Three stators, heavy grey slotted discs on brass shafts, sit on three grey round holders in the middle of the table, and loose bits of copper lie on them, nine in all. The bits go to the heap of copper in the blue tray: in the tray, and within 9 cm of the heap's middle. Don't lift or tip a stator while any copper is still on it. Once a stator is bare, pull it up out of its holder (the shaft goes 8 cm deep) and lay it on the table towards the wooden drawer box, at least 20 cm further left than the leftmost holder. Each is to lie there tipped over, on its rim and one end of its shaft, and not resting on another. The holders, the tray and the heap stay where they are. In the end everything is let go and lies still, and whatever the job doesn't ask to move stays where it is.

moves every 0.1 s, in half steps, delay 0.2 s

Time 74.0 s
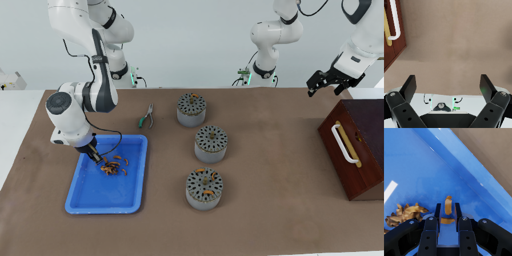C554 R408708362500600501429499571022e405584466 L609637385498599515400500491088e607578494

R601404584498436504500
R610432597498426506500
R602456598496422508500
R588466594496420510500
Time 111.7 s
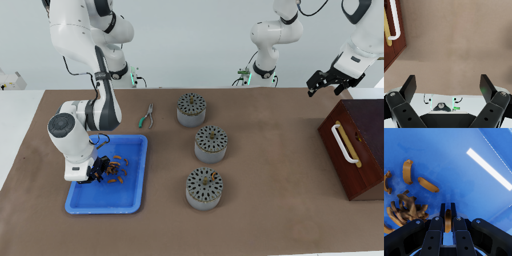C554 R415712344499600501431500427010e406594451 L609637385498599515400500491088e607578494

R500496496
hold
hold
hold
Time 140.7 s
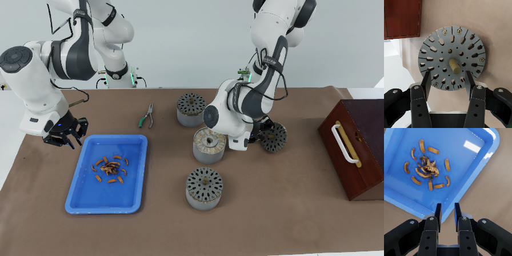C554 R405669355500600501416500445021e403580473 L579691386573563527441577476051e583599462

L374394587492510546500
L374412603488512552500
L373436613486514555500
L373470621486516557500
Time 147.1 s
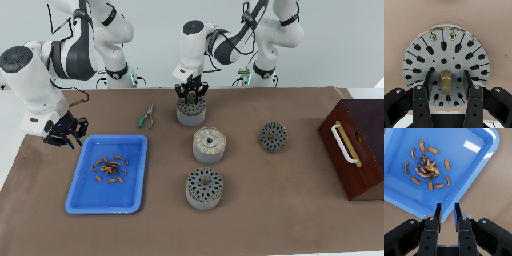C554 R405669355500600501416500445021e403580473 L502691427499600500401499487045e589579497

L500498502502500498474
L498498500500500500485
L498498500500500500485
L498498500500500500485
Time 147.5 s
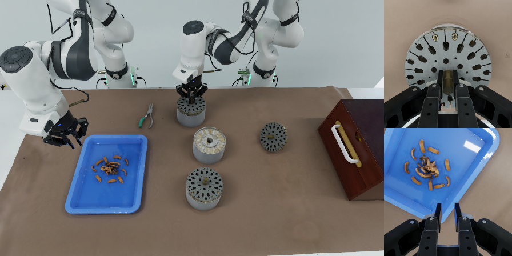C554 R405669355500600501416500445021e403580473 L502691427500600500401500487016e589579497

hold
L494480498
L490462494
L490424494
L488388494
L484352491
L484330491
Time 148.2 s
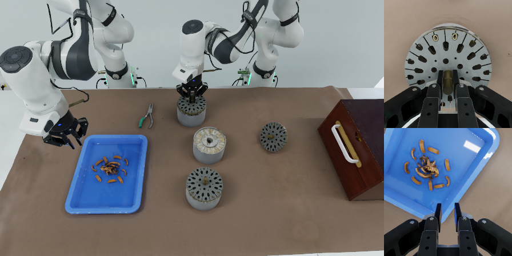C554 R405669355500600501416500445021e403580473 L503689427502600501401502487016e589579498

L486338495498500508490
L486356497500502508490
L486384497500502508490
L484406497502504508490
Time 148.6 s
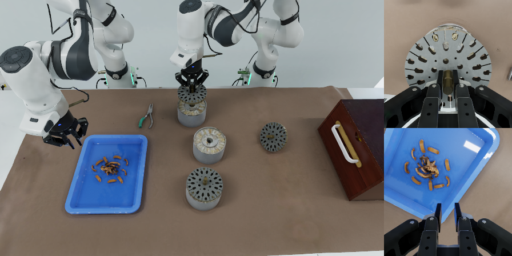C554 R405669355500600501416500445021e403580473 L503671427504600500401503486016e591578501

L496416498504504508490
L510418498504504508490
L548428500504504500490
L580436501502504494490
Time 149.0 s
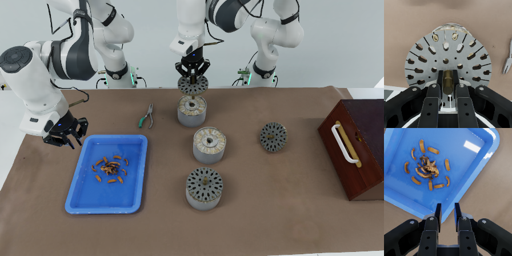C554 R405669355500600501416500445021e403580473 L504661427504600500401504485016e592578504

L618456507505504480490
L646476508503504470490
L666506507504506458490
L674528507504506450490
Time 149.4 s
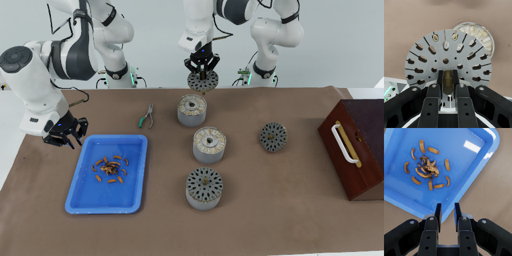C554 R405669355500600501416500445021e403580473 L516656428513599503402513485016e594577507

L672544509506508446490
L668554509506508442490
L658554509506508444490
L650554506508506446490
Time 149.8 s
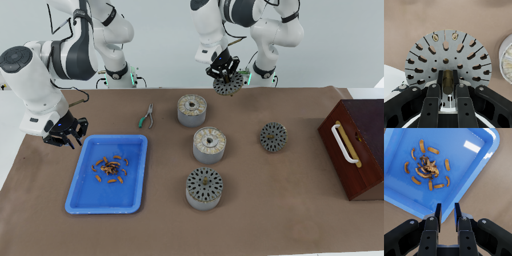C554 R405669355500600501416500445021e403580473 L542663430539592507410540486016e596576509

L636550506506504450490
L626548503506504454490
L608550501506504460490
L596550500505504466490
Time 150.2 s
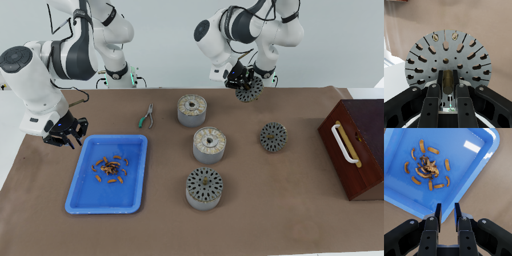C554 R405669355500600501416500445021e403580473 L565673432563577509424564489016e596577508

L572554499503504472490
L552558496503504478490
L530558491501504486490
L516554491500504492490
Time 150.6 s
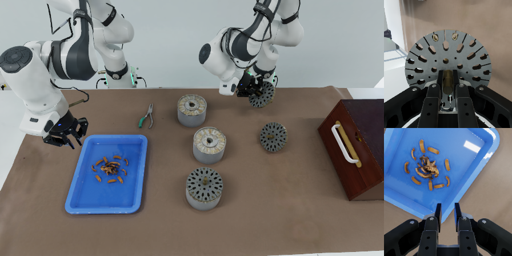C554 R405669355500600501416500445021e403580473 L580683433575565512436576491016e594577503

L506542488500504496490
L503532488
L503520488
L503512488
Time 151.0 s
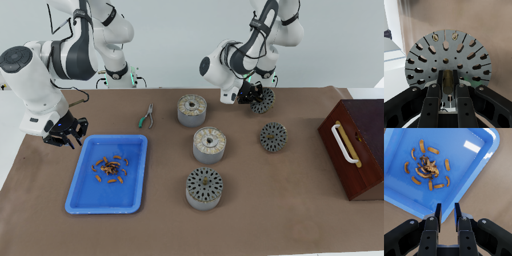C554 R405669355500600501416500445021e403580473 L582693434578562512439578491016e592579497

L505506488
L505506488
L505506488
L504508490
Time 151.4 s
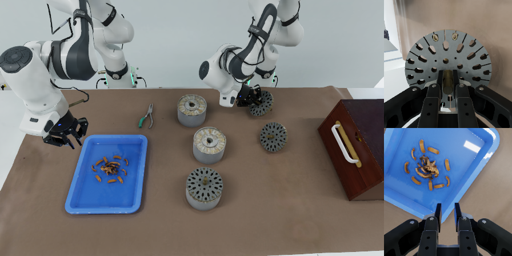C554 R405669355500600501416500445021e403580473 L582697433578562512439578491016e592580494

L504510490
L504512490
L504512492
L504510492
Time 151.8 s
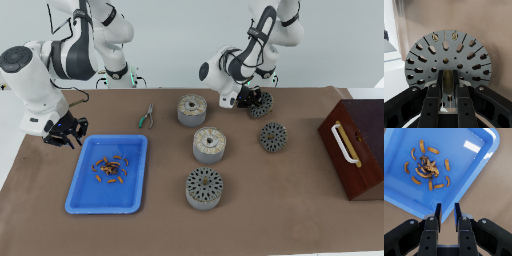C554 R405669355500600501416500445021e403580473 L582699433578562511439579491016e591580493

L502510494
L502510494
L502510494
L502510494
L502510494
L500508496
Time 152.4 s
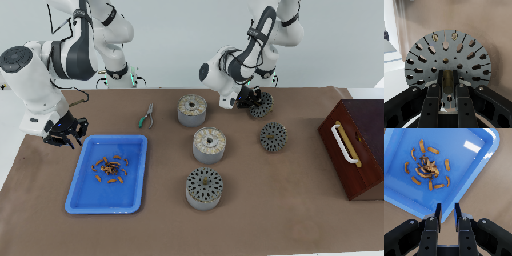C554 R405669355500600501416500445021e403580473 L583699433578561511439579491016e591580493

L500506498
L498504498
L498502498
hold
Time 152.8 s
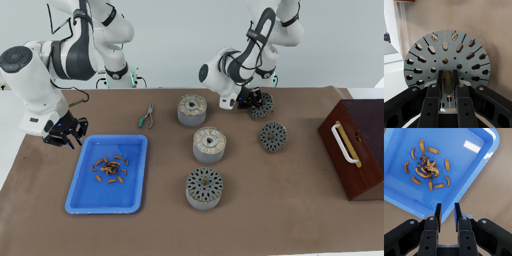C554 R405669355500600501416500445021e403580473 L583700432579561510440580492016e591580492

L498502498
L498502500502500502535
L496502500502500500535
L486494499502502500535
L478484499502502500523
L456464498502500498510
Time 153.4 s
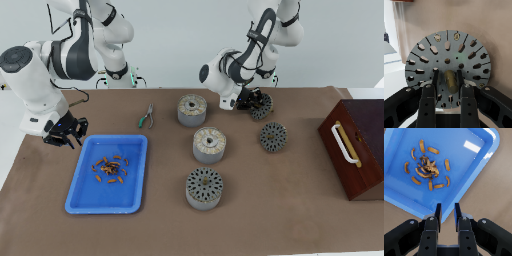C554 R405669355500600501416500445021e403580473 L583700432578561510439579491034e591580492

L438448497
L414428486502502504500
L395418480502504510500
L390402451497510524500
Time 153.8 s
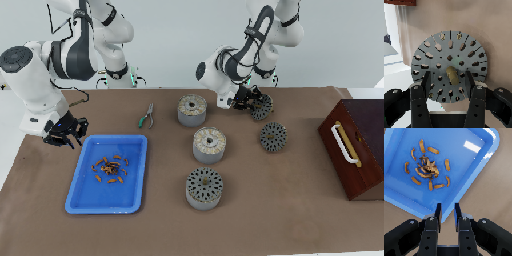C554 R405669355500600501416500445021e403580473 L579696430579561508439579491051e590580492

L393392427495516534500
L400392404490520544500
L403394390488524552500
L405418382486528557500
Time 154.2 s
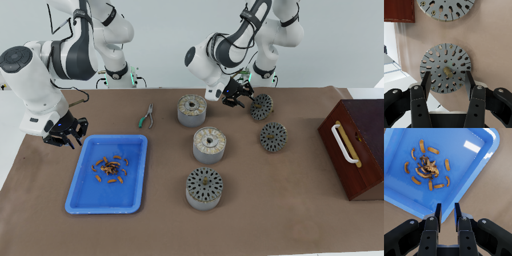C554 R405669355500600501416500445021e403580473 L563683419572569499431572492051e590580494

L407442378485530559500
L405472376483530559500
L403492376483530559500
L399506370486530557500
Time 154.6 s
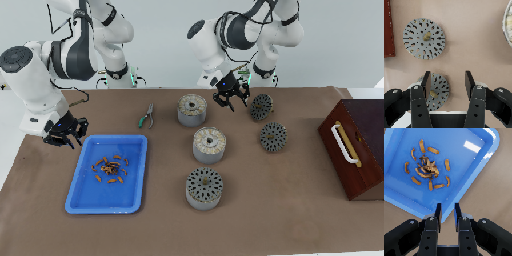C554 R405669355500600501416500445021e403580473 L549670399549585481413549499051e592579497

L396512363486530557500
L394518361488526552500
L392520359490524548500
L401520376494520538500
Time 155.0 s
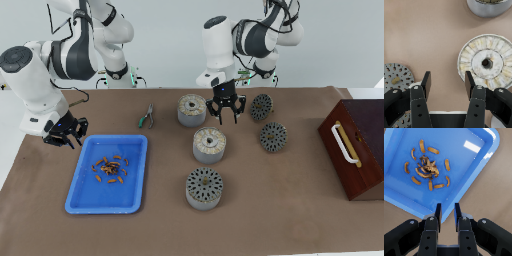C554 R405669355500600501416500445021e403580473 L535669378518592465403523510051e594580493

L411516390497516532500
L429510417499510524500
L445504438499506518500
L461498464501504512500
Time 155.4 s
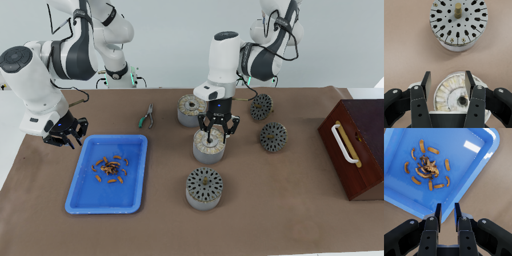C554 R405669355500600501416500445021e403580473 L523672360498591459402506520051e592584481

L473494481502502508500
L480492493504502508500
L482492499504502506500
L484494501504502506500
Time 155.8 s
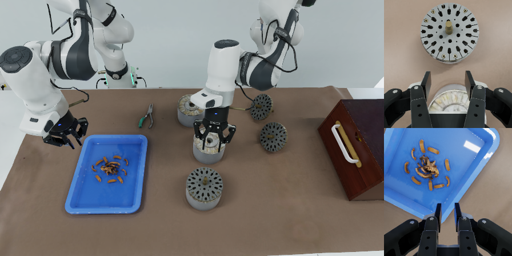C554 R405669355500600501416500445021e403580473 L519673354493590458402503521051e590587476

L484496501504500506500
L488498501504500506500
L490500500
L496502500
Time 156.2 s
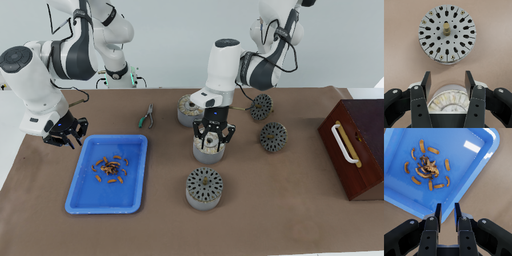C554 R405669355500600501416500445021e403580473 L518672354492590458402501522051e590587475

hold
hold
hold
hold
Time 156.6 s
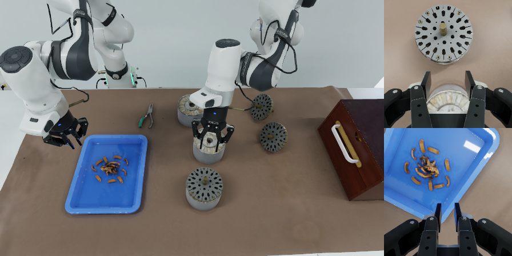C554 R405669355500600501416500445021e403580473 L517673354490591459402499522051e590588475

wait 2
L499500482500500498495
L496502462500500498495
L491510430
L488520401
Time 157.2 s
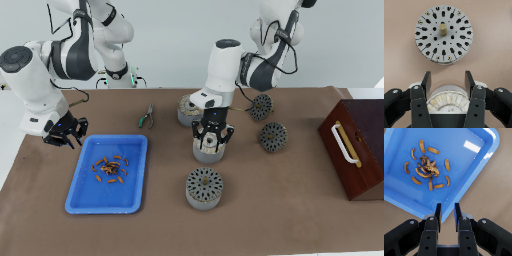C554 R405669355500600501416500445021e403580473 L517672353490591459402499522048e590588474

L486544395
L486564399
L487576419
L489576437496500494500
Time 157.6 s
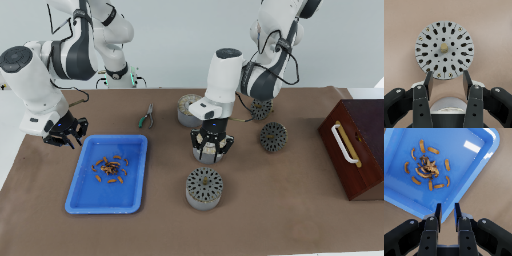C554 R405669355500600501416500445021e403580473 L515675343489591460402498522045e589594466

L490560454494500494500
L490544462492500494500
L493528470492500494500
L495518474492500494500
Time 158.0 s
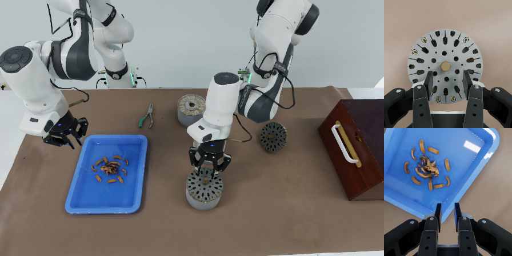C554 R405669355500600501416500445021e403580473 L514687335488592463402497522045e586603457

L499508478492500496500
L501502482490500494500
L501498484490500494500
L501496486492500494500
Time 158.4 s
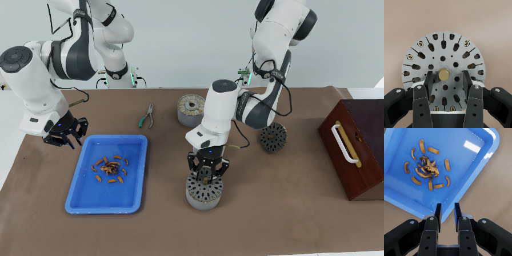C554 R405669355500600501416500445021e403580473 L513690333488592463402496522045e585606454

L501496488492500494500
L503498488492500494500
L500500490494498496500
L498500494
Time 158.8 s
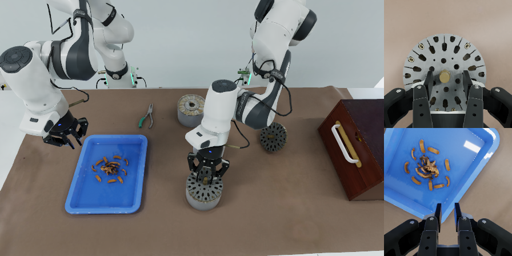C554 R405669355500600501416500445021e403580473 L513690332489592461403498522045e585606454

L498500496
hold
hold
hold
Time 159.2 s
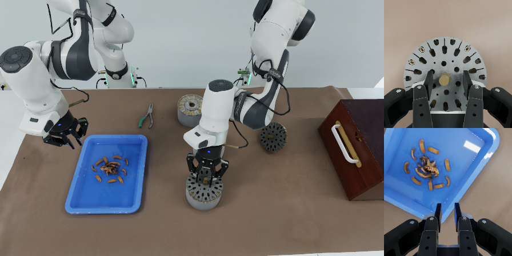C554 R405669355500600501416500445021e403580473 L513690331491591459403500522045e584607454

L502500500500500500460
L502500502500500500460
L502500502500500500460
L502500502500500500473
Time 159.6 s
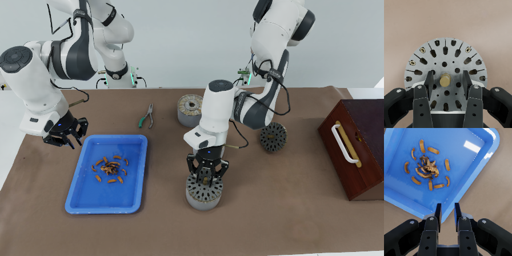C554 R405669355500600501416500445021e403580473 L513690331491591459402500521036e584607454

L498500504500502502485
L498500504500502502485
L498500504500502502485
L498500504
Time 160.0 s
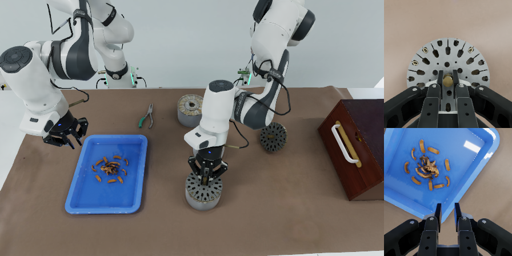C554 R405669355500600501416500445021e403580473 L514690331491591459402500521016e584607454

L498500504
L498500504
L498500504
L498500504
L492482498
L486464491
L486426491
L486388491
L488350490
L494322490
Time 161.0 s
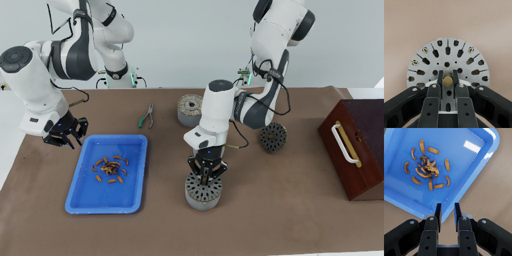C554 R405669355500600501416500445021e403580473 L513689331491591459402500521016e584607455

L498324492
L500338496
L502364500
L500386502
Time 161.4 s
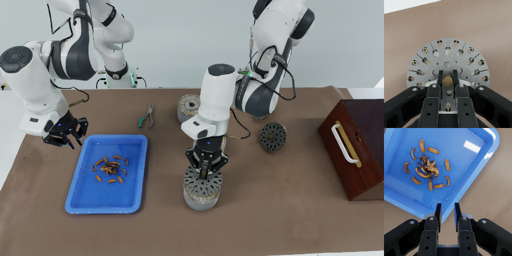C554 R405669355500600501416500445021e403580473 L512673329491591459402500521016e583605456

L514398505502502500490
L526402509
L561412517500498490490
L595420526499496484490
